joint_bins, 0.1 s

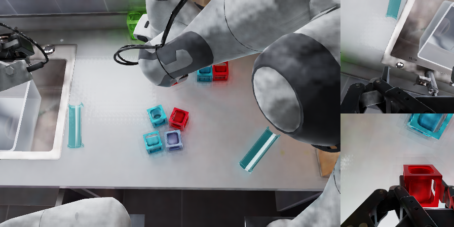R joints 13 22 17 -127 -14 148 -74, 472 54 65, 1 -2 -100, -92 -40 0, 45. L joints 16 -44 10 -158 8 132 -4, 349 402 314, 27 11 -96, -39 92 0, 88. Camera -2 2 912, 37 7 -92, 2 -100 -7

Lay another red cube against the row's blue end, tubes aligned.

129 129 125 129 130 129 138 13 128 128 128 128 128 128 128 255
